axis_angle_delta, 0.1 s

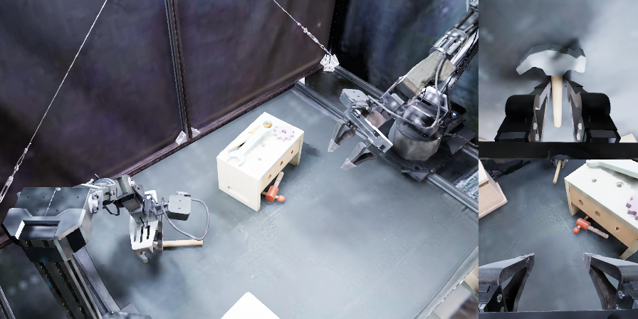R 29 -163 160, 17 72 -68, 90 -39 -19, 63. L 186 252 13, -15 -20 -97, 82 -58 -1, 19. Camera -357 451 906, 52 -43 -74, -63 -77 0

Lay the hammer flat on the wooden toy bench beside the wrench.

left position: 0.0 0.0 0.0; rotation: 0.20 0.68 -0.70 0.1; gripper: 0.0
